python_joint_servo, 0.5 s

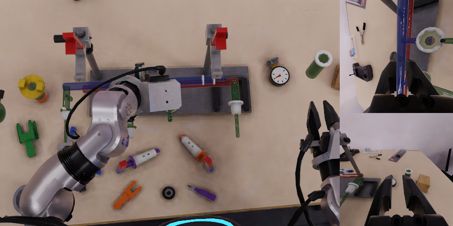R joints 2 -34 -32 -44 51 47 -7, 299 -246 163, 99 2 -15, 2 -100 -1, 20. L joints -70 39 -45 -1 15 45 -58, 385 49 104, 52 -34 -78, -84 -1 -55, 16. Camera 82 29 927, 28 -2 -96, -6 -100 0
right.servo_j([0.039, -0.586, -0.553, -0.772, 0.898, 0.823, -0.122])
right.gripper.move(0.020)
left.servo_j([-1.226, 0.686, -0.778, -0.021, 0.259, 0.780, -1.013])
left.gripper.move(0.016)

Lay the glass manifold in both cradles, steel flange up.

left.servo_j([-1.013, 0.838, -1.020, -0.837, 0.744, 1.297, -0.695])
left.gripper.move(0.000)
